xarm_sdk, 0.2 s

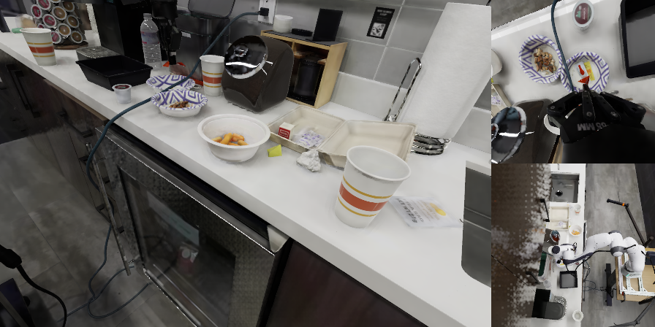R 696 -5 100, -3 -16 -99, 19 97 -17, 0. Camera 207 -687 304, 66 48 -58, 64 -76 10
arm.set_servo_cartesian([696.2, -5.2, 99.8, -170.3, 0.0, 169.0])
arm.set_gripper_position(1)

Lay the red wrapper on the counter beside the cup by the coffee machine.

arm.set_servo_cartesian([697.6, -3.6, 99.8, -170.0, 0.1, 169.0])
arm.set_gripper_position(3)
